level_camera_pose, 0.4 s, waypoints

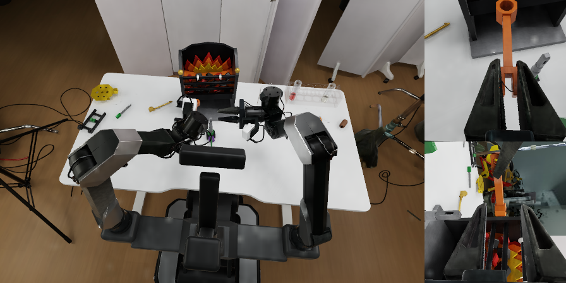R 42 703 515, -100 8 3, -8 -99 14, 31. L -61 711 509, 12 50 86, 99 1 -14, 16. Camera 902, 1 87 50, 100 -1 0
R511676379400508503492401514031 L485678377512550586599501486016

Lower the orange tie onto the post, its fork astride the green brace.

R508675379400504503496400507031 L491674372513549586599500485000
